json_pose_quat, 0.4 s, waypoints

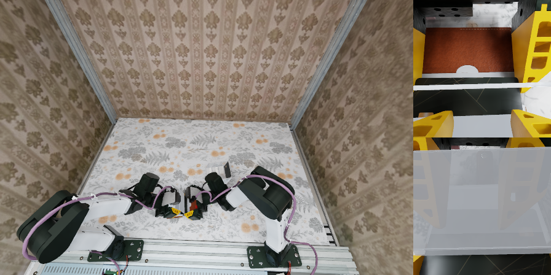R 186 49 14, -12 89 -44, 99 13 -1, 85. L 171 87 28, 6 -78 -63, -99 -11 4, 41. Camera -116 -40 837, 65 1 -76, 3 -100 1
{"right": {"position": [0.186, 0.049, 0.014], "rotation": [0.400, -0.564, -0.634, -0.346], "gripper": 0.085}, "left": {"position": [0.171, 0.087, 0.028], "rotation": [0.300, 0.677, -0.597, 0.309], "gripper": 0.041}}

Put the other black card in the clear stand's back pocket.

{"right": {"position": [0.182, 0.031, 0.016], "rotation": [0.400, -0.563, -0.634, -0.347], "gripper": 0.083}, "left": {"position": [0.179, 0.099, 0.059], "rotation": [0.300, 0.687, -0.580, 0.319]}}
